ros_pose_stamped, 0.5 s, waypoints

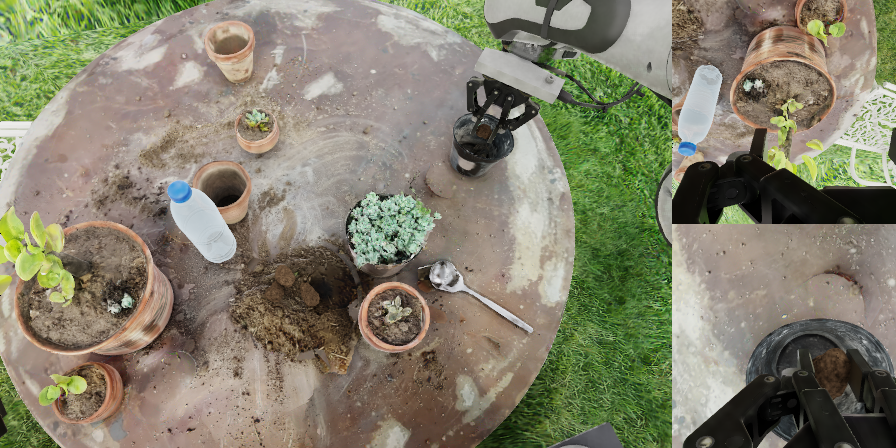R 617 -411 118, -22 27 -94, 77 63 0, 32. L 344 366 389, 48 -1 -88, -2 100 -2, 89. Camera 220 34 841, 39 -14 -91, -34 -94 0
right_pose: {position: {x: 0.6174, y: -0.4114, z: 0.1183}, orientation: {x: -0.421, y: -0.890, z: -0.076, w: 0.159}}
right_gripper: {position: 0.0319}
left_pose: {position: {x: 0.3440, y: 0.3656, z: 0.3888}, orientation: {x: -0.012, y: 0.969, z: -0.006, w: 0.247}}
left_gripper: {position: 0.0888}

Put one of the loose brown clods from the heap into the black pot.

right_pose: {position: {x: 0.6162, y: -0.4120, z: 0.0664}, orientation: {x: -0.422, y: -0.890, z: -0.076, w: 0.158}}
right_gripper: {position: 0.0000}
